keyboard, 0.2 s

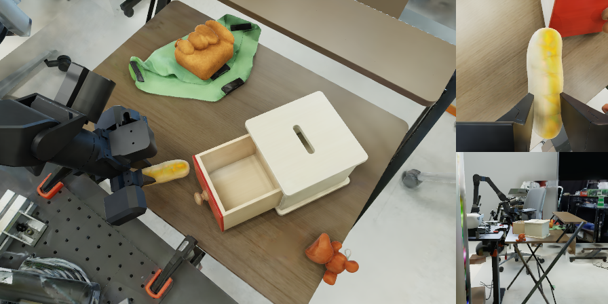R -141 553 234, 46 88 13, 27 0 -96, 19. Camera 610, 0 90 45, 100 0 0

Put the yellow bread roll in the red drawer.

> r2 x6
